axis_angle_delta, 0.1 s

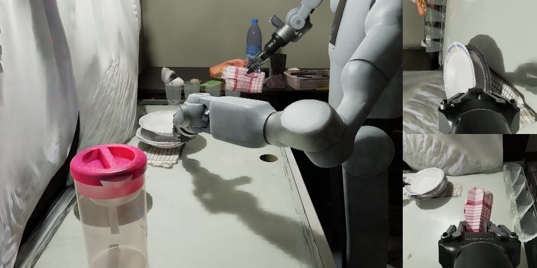R 316 -464 185, 68 23 -70, 17 -97 -15, 36. L 552 -60 76, 36 -78 -51, -22 46 -86, 3. Camera 359 1105 553, 8 -92 -38, -100 -9 0

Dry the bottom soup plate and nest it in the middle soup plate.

right position: 0.0 0.0 0.0; rotation: -0.11 -0.04 -0.99 0.1; gripper: 3.1
left position: 0.0 0.0 -0.1; rotation: -0.95 -0.31 -0.09 0.2; gripper: 0.0
